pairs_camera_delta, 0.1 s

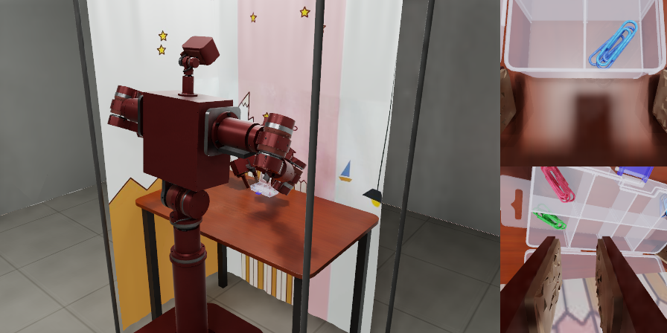R 97 69 2103, 2 66 75, -87 -35 34, 15. L 13 85 2214, 39 92 -4, -71 27 -65, 64. Camera 861, 0 -94 -34

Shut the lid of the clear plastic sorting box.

R: position x=+2 y=-12 z=-2 rotation rx=+3.3 ry=+14.8 rz=+16.3 | L: position x=+0 y=+0 z=+0 grip=-13
